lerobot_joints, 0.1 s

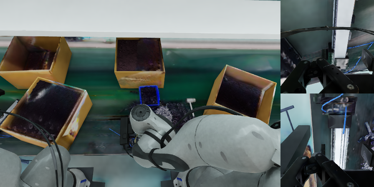R joints 40 -14 12 -167 1 150 142, 207 -62 89, 0 -8 -100, 100 1 0, 64. L joints 61 21 -11 -122 28 135 -125, 313 762 90, -26 12 -96, -42 -91 0, 64. Camera -8 -11 942, 50 -4 -87, -2 -100 3
{"right_j1.pos": 40.3, "right_j2.pos": -13.8, "right_j3.pos": 11.5, "right_j4.pos": -167.3, "right_j5.pos": 0.8, "right_j6.pos": 150.2, "right_j7.pos": 141.6, "right_grip.pos": 73, "left_j1.pos": 61.0, "left_j2.pos": 20.6, "left_j3.pos": -11.1, "left_j4.pos": -121.6, "left_j5.pos": 28.1, "left_j6.pos": 134.5, "left_j7.pos": -124.7, "left_grip.pos": 73}

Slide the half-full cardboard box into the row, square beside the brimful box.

{"right_j1.pos": 40.2, "right_j2.pos": -13.5, "right_j3.pos": 11.5, "right_j4.pos": -167.3, "right_j5.pos": 0.6, "right_j6.pos": 150.4, "right_j7.pos": 141.7, "right_grip.pos": 73, "left_j1.pos": 61.1, "left_j2.pos": 20.7, "left_j3.pos": -11.2, "left_j4.pos": -121.7, "left_j5.pos": 27.8, "left_j6.pos": 134.6, "left_j7.pos": -124.5, "left_grip.pos": 73}
